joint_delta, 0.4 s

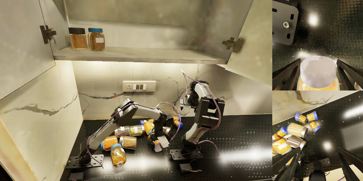R joints -20 70 70 -75 0 0, 222 -390 228, 24 -9 -97, -33 -94 0, 89. L joints -75 138 112 -65 19 91, 64 -150 44, -32 -8 -94, -24 97 1, 89. Camera -455 107 758, 87 -13 -47, -11 -99 6

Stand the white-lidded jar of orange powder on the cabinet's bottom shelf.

R496503497499495497501 L500500500500500500448
